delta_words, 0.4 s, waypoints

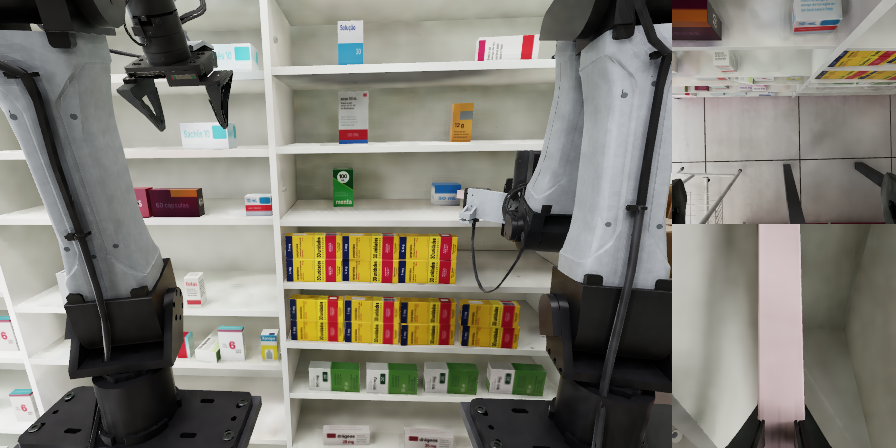R 353 134 632, 41 4 91, 0 -100 5, 14. L -224 -22 541, 3 90 44, 100 -1 -5, 98. Camera 173, 0 26 96, 100 2 0

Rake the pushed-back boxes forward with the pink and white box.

R left 49 up 1 away 18 tipnear 6 ccw 3 tipright 4 close 4
